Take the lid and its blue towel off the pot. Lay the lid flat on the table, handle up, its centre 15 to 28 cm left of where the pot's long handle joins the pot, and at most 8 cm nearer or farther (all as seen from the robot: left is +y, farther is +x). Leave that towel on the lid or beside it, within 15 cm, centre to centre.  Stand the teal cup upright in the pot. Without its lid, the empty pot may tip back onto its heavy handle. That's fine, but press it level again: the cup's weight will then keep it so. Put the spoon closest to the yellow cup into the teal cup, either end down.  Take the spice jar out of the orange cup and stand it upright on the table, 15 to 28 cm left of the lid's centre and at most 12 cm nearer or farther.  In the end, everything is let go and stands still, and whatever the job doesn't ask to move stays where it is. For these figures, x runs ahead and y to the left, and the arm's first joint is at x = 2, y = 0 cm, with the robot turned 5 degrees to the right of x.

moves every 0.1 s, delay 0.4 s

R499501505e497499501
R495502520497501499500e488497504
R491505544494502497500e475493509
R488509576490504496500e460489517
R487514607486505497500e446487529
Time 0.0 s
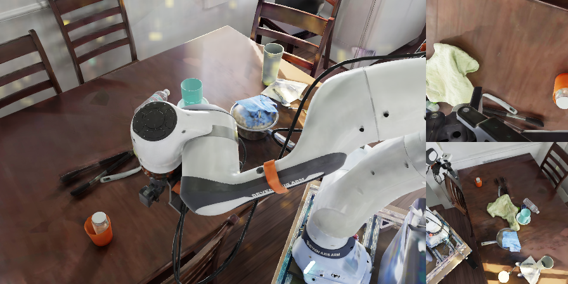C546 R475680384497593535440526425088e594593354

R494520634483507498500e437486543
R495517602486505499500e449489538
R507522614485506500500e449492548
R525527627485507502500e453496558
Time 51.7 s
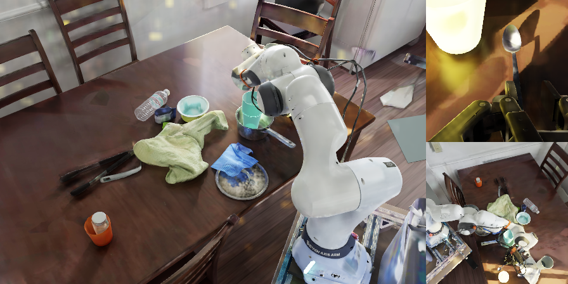C546 R591761535561567458445498417031e560664456

R500518507
R501518505
R502517504
R502517502
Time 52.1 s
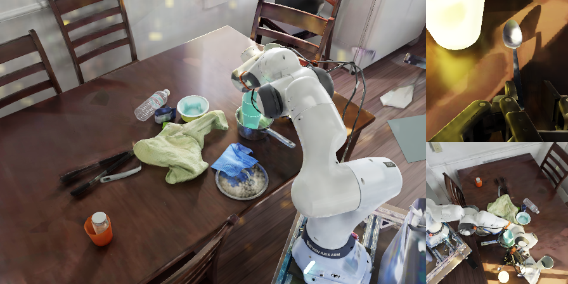C546 R591763535561567458445498416031e560666456

R502517501
R502517501
R502517501
R502516501
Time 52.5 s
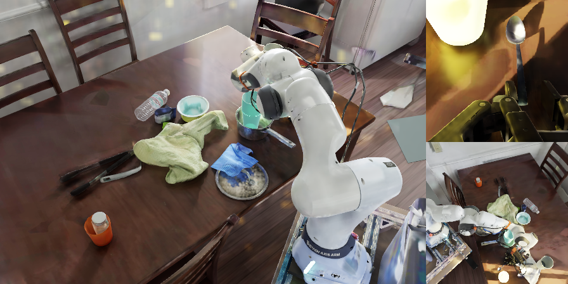C546 R590763536561568459445499416031e560667456

R502514500
R503513500
R503512500
R504511499
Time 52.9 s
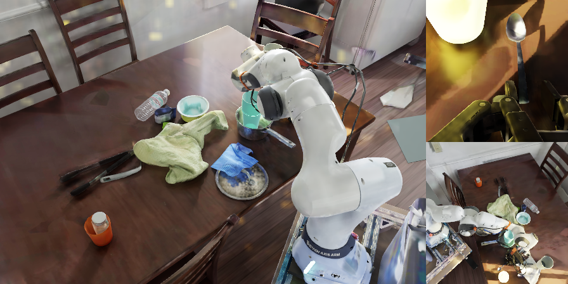C546 R590764536560569459445499417031e561668456

R504511498
R505511497
R505511496
R505511496
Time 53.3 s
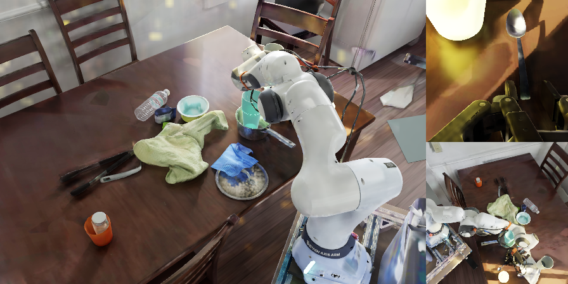C546 R590765537559569458443499418031e561671456

R506511495
R506511495
R504504496500499499500
R502498498501500500500
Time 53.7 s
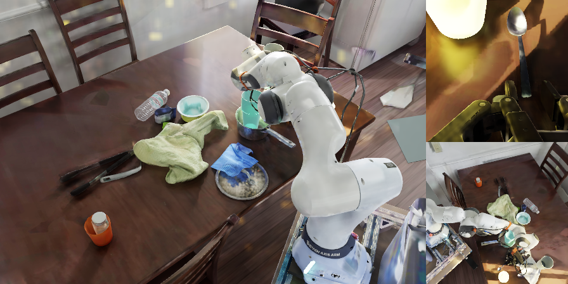C546 R589765537559569459443499418031e562672456

R502493497502503501500
R502488497503506503500
R504486495504510505500
R505484494505514507500
R504482495505512507500
R500482497504509507500
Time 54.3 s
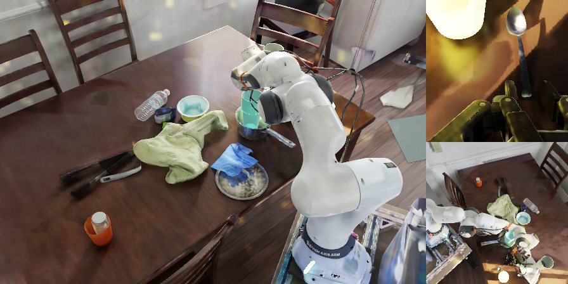C546 R589765537558570458442500419031e562672456

R500500500500500500500
R500500500
R499499501
R499498501
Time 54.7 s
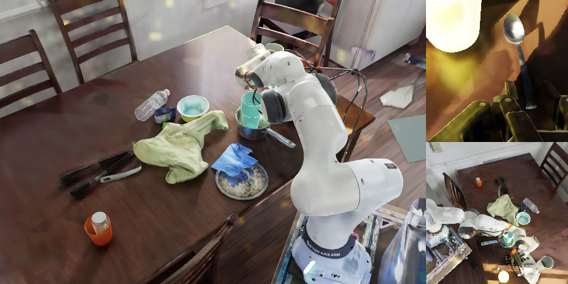C546 R592765536555570455436502423031e564672456

R499497501
R498496501
R498495501
R498494502
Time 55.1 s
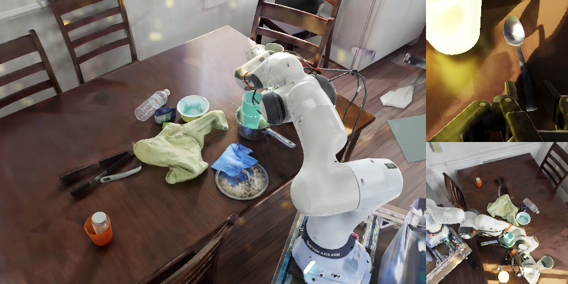C546 R593765536557569455436503423031e564673456

R498493502
R497493502
R497492502
R497491502
R497490502
R497489503
R496488503
R496487504
R496486504500501502492
R496486504500501503492
R496486505501500503486e500491500
R496486507502500503493
R496487507502500504486
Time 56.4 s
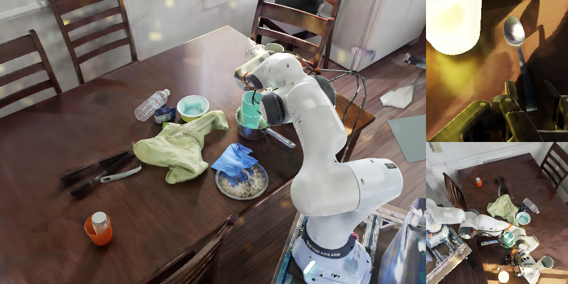C546 R593765536557569455436503423030e563674456

R496487508502500504492
R496487508502500504493
R496487508502500504500
R495487507502500504500
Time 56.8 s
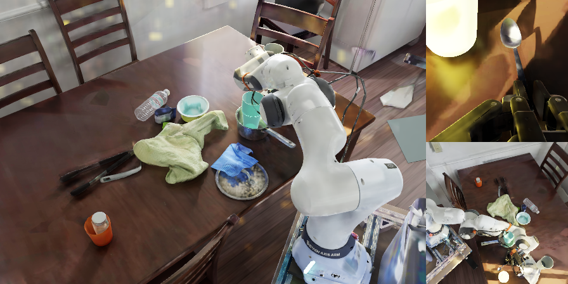C546 R592765535558567454436503423015e563675456

R495487506501500503500
R496487503
R498488500e499488500
R499490498e499489500
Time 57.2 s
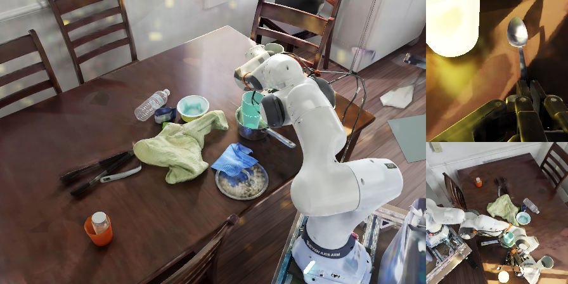C546 R593765536557568455436503423009e564675456

R500493496e499491500
R500496494498500499491e499492500
R500498495499500499491e499493500
R500500495499500499491
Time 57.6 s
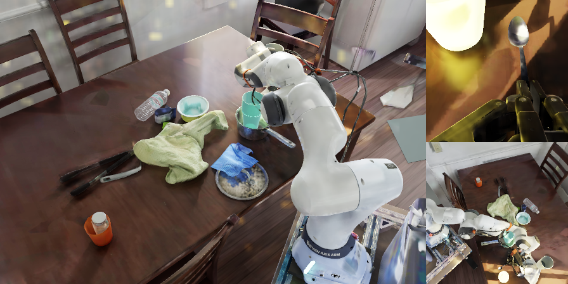C546 R591763538555571456436503423009e564674456

R502499497
R502499499
R502499500
hold
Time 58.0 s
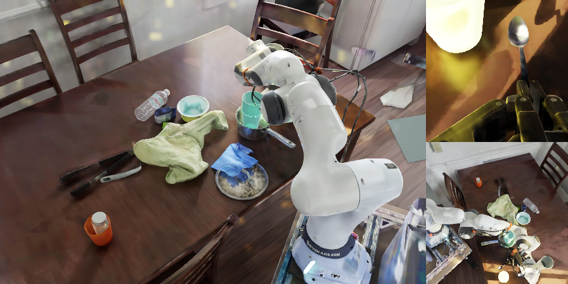C546 R591762537555571456436502423009e564673456

hold
hold
hold
hold
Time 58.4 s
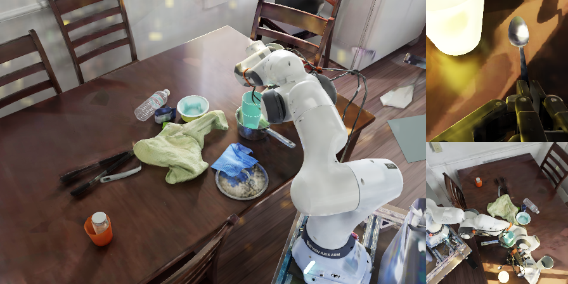C546 R591762537556570455436501423009e564672456

hold
hold
R500487501
R500474500
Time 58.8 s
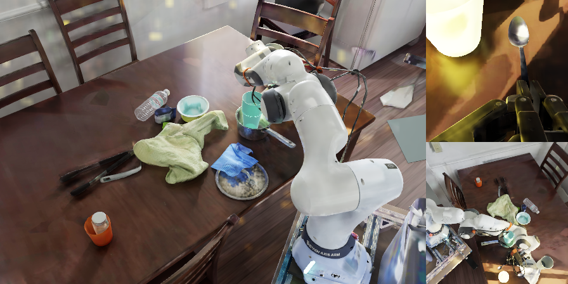C546 R592762537556570455436502423009e564671457

R499461500500500501491
R498452499501500502491
R494447497503499505491
R491445494504497509491
R486444492508496514491
R483443489511495518491
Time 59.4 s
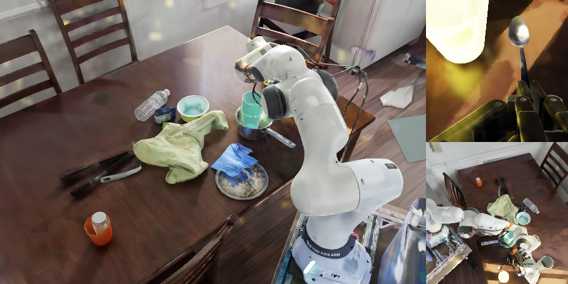C546 R592756538556570456435503424009e564666456

R479438486514494524491
R477435482515494528491
R473430479517494531491
R471427478519494533491
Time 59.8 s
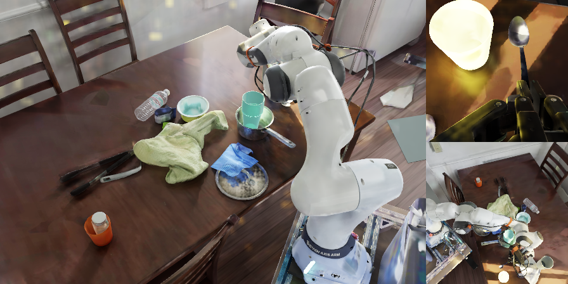C546 R590742539552575460436504423009e563651454

R463431477520493533491
R457436477521493533491
R445450476521492533491
R435461476520491532491
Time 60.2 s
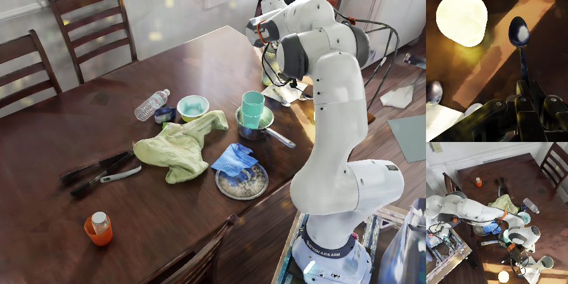C546 R582721539532592478440501420009e568621441

R428477476519491529491
R425487478517492527491
R432495482515493523491
R441497487514494520491
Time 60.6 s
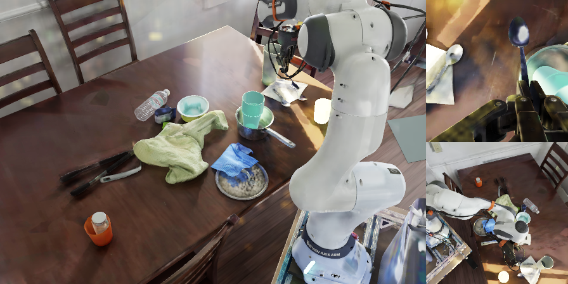C546 R567701534501600497446498416009e573602421

R466497496511497513491
R487496503508499508491
R501494508505500504491
R506493512504500503491
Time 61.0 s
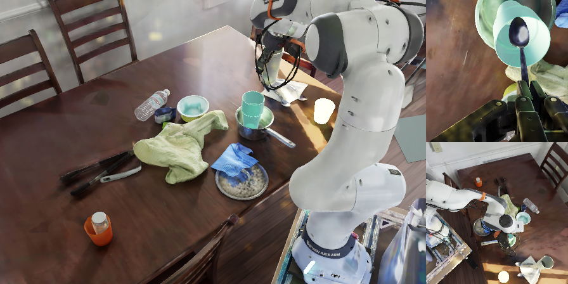C546 R542697526474596510454497411009e573594408

R506492513504501503491
R506493514504501503491
R506494512503501502491
R504496509
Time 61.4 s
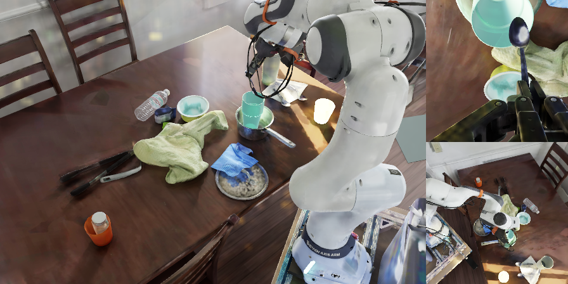C546 R535698522468594513457498410009e572593404

R501497506
R498498504
R498499503
R498500502
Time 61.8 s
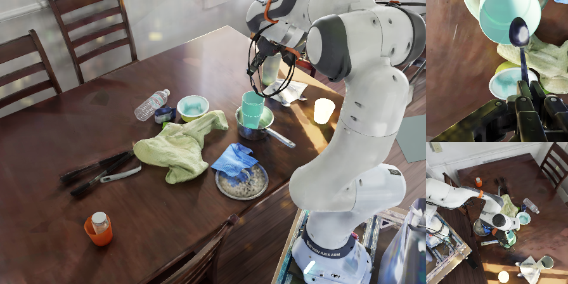C546 R536697524466593516456499410009e572593404

R498501501
R498502501
R498502500
R498502500
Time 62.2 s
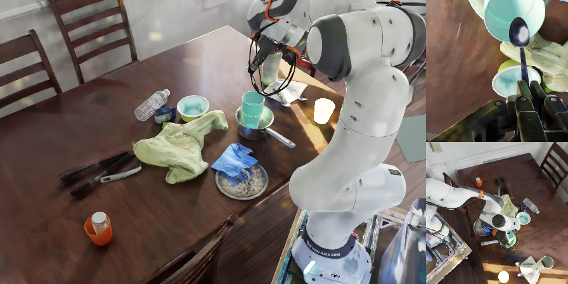C546 R537696525466592517456500410009e572593404

R498502500
R498502500
hold
hold
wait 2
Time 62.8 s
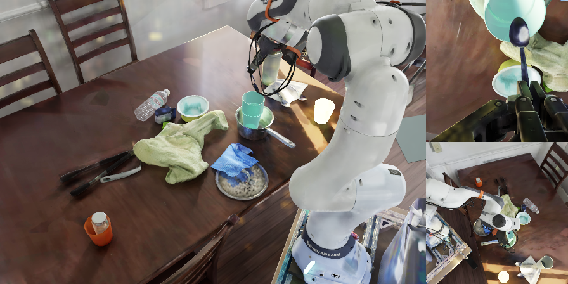C546 R536696525466592517456500410009e572593404

hold
R501514500
R502530501
R502532501
R502541502
R502545502
R501547501
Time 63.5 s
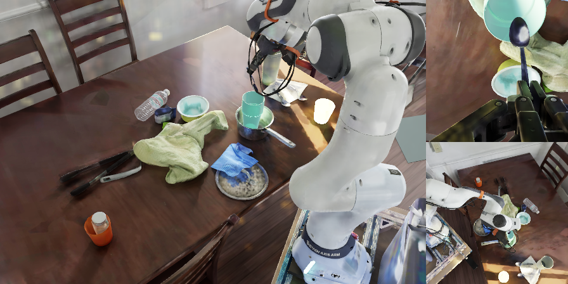C546 R536698525465592516456500410009e572593406

R501550499
R501548499
R501543499
R501534499
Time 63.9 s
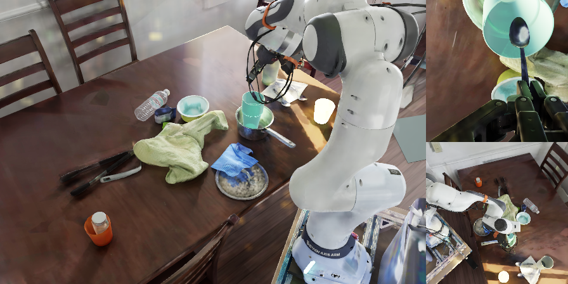C546 R536709526465593515456498410009e572596411

R501528499
R501522499
R501518499
R501515499
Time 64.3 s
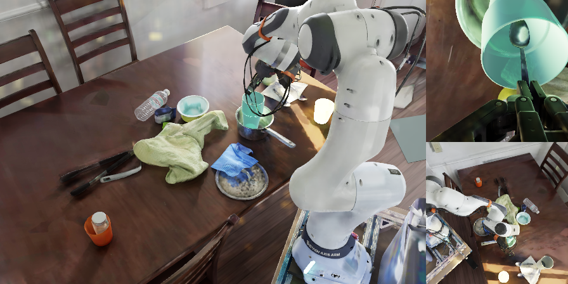C546 R536722526465593515456498410009e571600418

R501513499
R501511499
R502511499
R502510499
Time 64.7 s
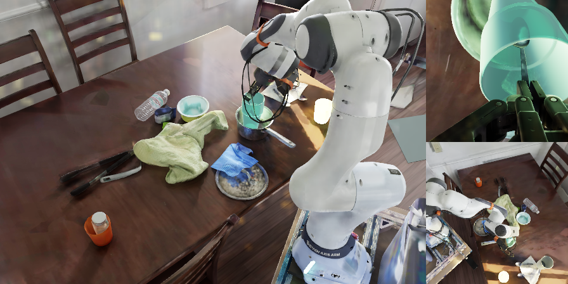C546 R536729526465593515456498410009e571602422

R502509499
R502507499
R502504499
R502502499
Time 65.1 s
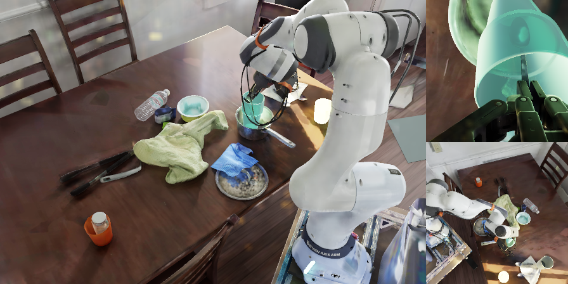C546 R536733526465593515456498410009e571603424

hold
hold
R502500498
R502500497
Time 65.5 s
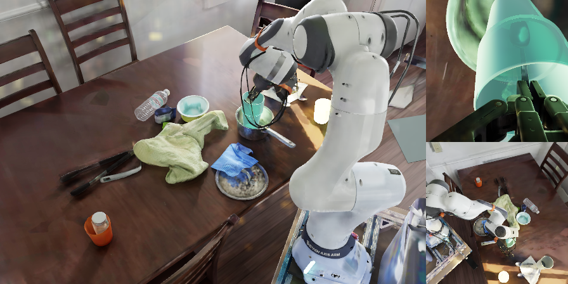C546 R536735526465593515456498410009e571604425

R502500497
R502499498
R501498499
R500498499
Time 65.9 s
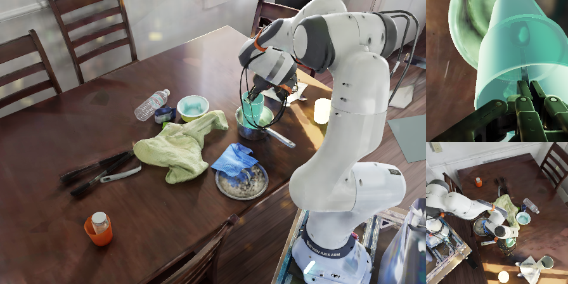C546 R536735527465592516456500410009e571604425

R500498499
R500498499
R500498499
R500498499
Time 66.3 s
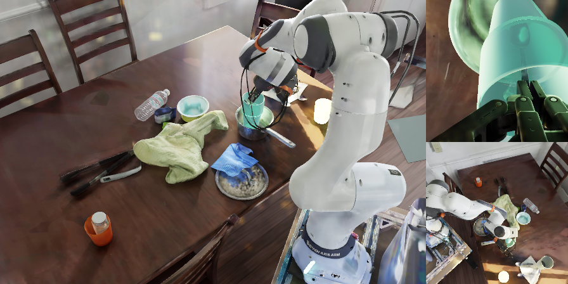C546 R536735526466592517456500410009e571604425

R500498499
hold
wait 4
R500500500500500500514
R500500500500500500507
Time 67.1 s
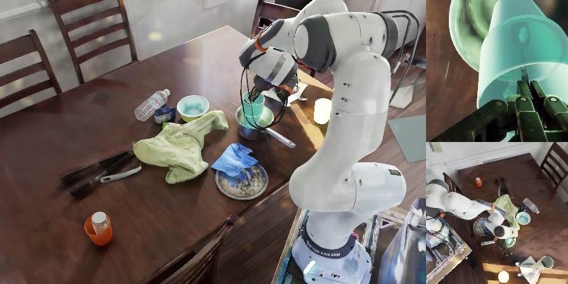C546 R536735526466592517456500410009e571604424

R500500500500500500507
hold
hold
hold
hold
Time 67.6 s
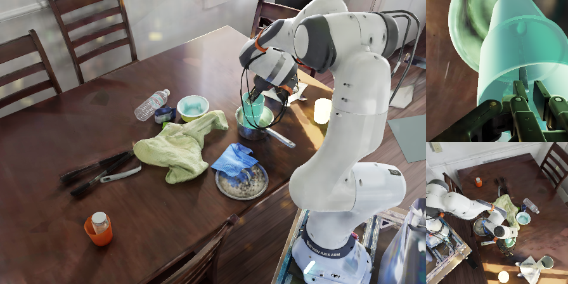C546 R536734526466592517456500410016e571604424

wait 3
R503483499
R506466498
R506447493
R507434488
R489448468498499497505
R471467449497498495505
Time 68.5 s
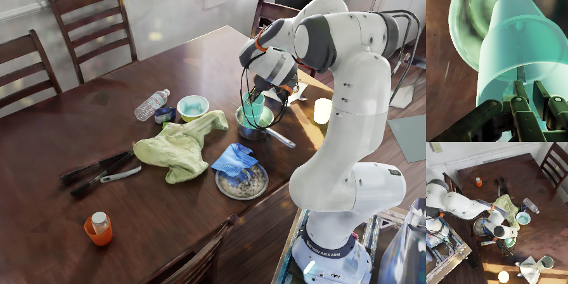C546 R537733526466592517456500410015e571603423

R453489434496498493509
R442502427496498493500
R440507428497498492508
R442507431498499492500
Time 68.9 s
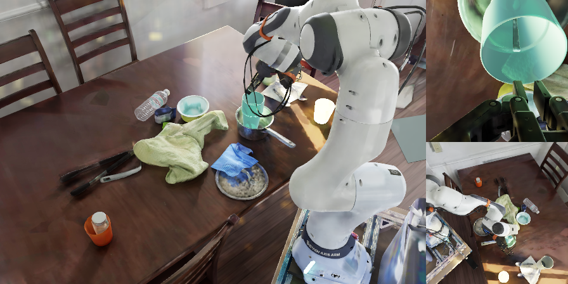C546 R535718524464592518457501410019e571597414

R444506434499499492509
R444504436500499492505
R444504438500499492509
R443503439500499492505
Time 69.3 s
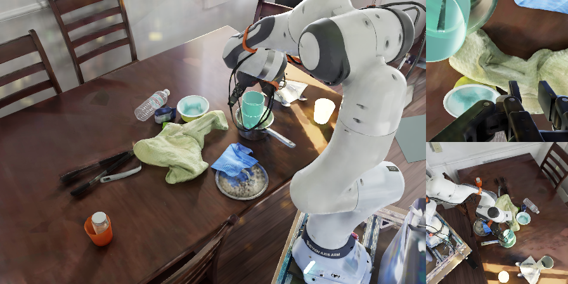C546 R517717504468594512460498408027e567593403

R442504440500499493509
R441504441501499494505
R441504441501499494509
R440505442500499494505
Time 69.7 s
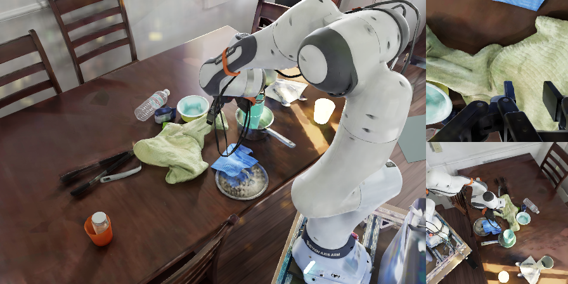C546 R499720483475596508463498407036e564591395

R438505442500499494509
R436507443499499494505
R433508444498499494508
R431509445497499494505
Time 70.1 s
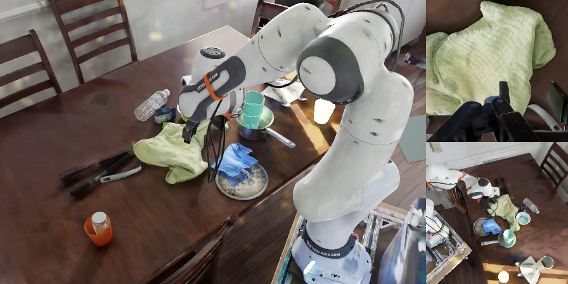C546 R481721463481598506465499406045e560591391

R429510446497499494509
R428510446497499494505
R427511446497499493508
R426512446497499493505
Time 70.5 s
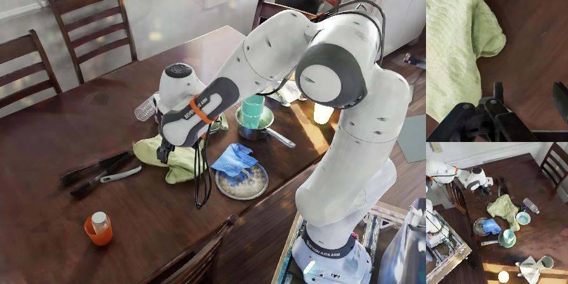C546 R464722443486599506468501405055e556592390

R425512446497499493509
R425513446497500493505
R428513450498500493507
R431514454498500494500
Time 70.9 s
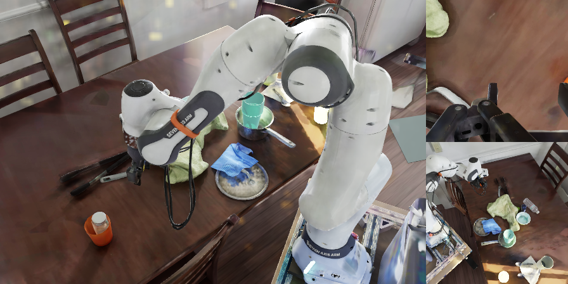C546 R446724423491600503471500404064e547596394

R450513474499501495500
R467511491500501496500
R482509506502502497500
R489506512503502498500
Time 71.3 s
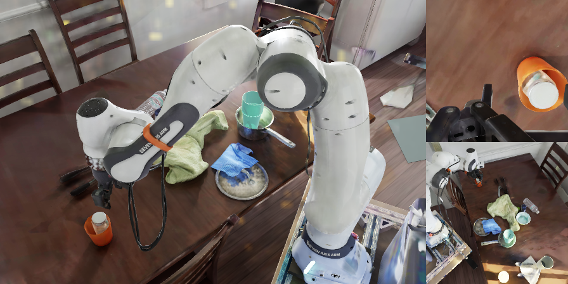C546 R427725404496600500473499404073e535603397

R493504512503502498500
R494504509503502498500
R495504507
R496504503
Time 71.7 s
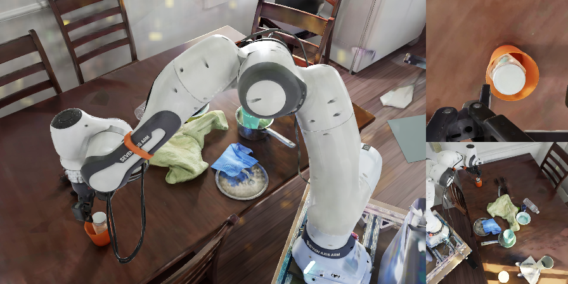C546 R419727397499600497474497403074e527609398

R498503501
hold
hold
R501498500
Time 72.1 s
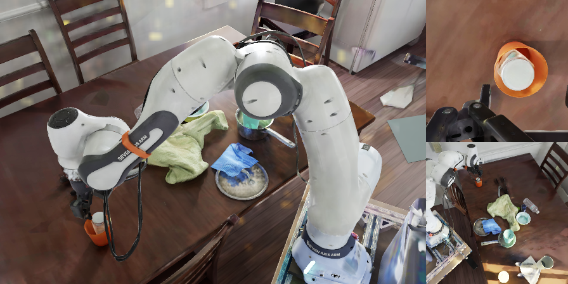C546 R417728399500600500473500404074e526610399

R501498500
R501498500
R502499500
R502499500
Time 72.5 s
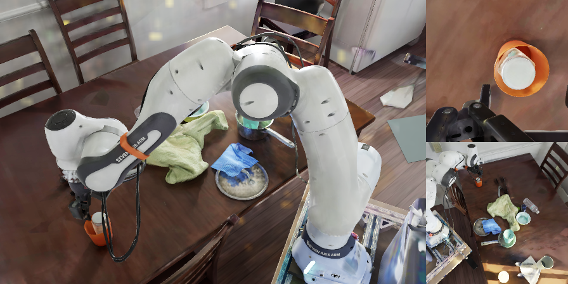C546 R417729399500600500472500404074e525611399

R502499500
R502499500
R502499500
R502499500
R502499500
R502499500
R502499500
R502499500
R502499500
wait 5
R500512500
R499522500
R498529500
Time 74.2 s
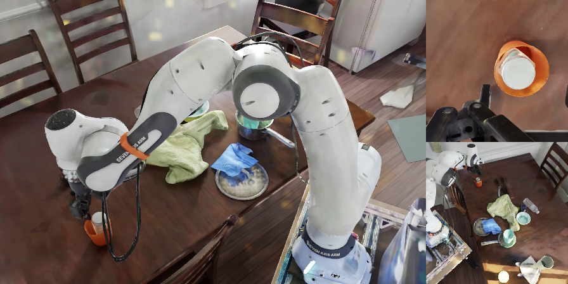C546 R417728399500600500473500404074e525611399

R494526500
R491526499
R490524498
R489522498
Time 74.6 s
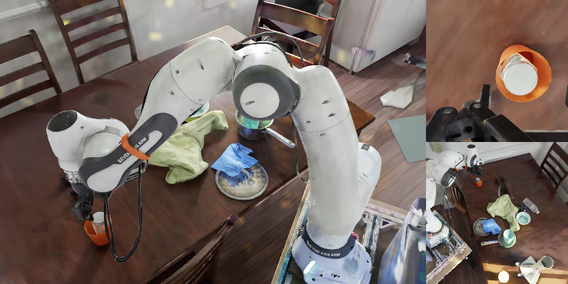C546 R419730400502600500473501404074e525611399

R489520498
R489519498
R489518498
R489518498
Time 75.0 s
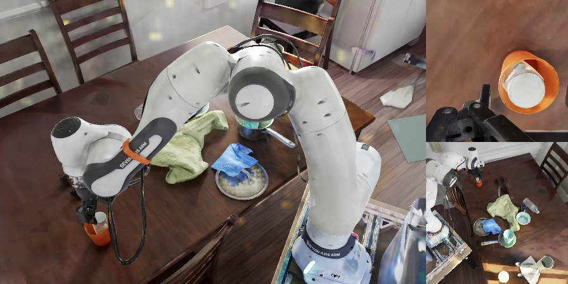C546 R420735400502600500473501404074e524613400

R489518498
R489515498
R489512498
R489510498
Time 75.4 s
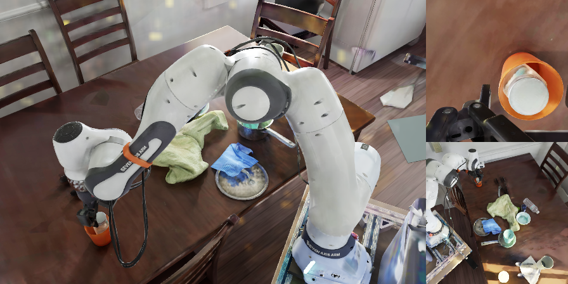C546 R420739400502600500473501404074e522614400

R489508499500501503500
R490507499
R492505499
R494502500
